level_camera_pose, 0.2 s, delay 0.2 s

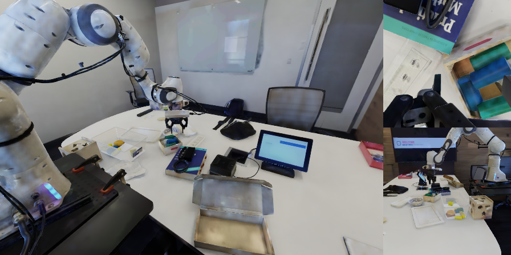R -104 480 871, -1 100 1, -100 -1 -7, 67. Camera 633, -1 46 89, 100 2 0
R474620468499600501400499493067

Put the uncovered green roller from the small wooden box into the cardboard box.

R455620490500600500409500459066
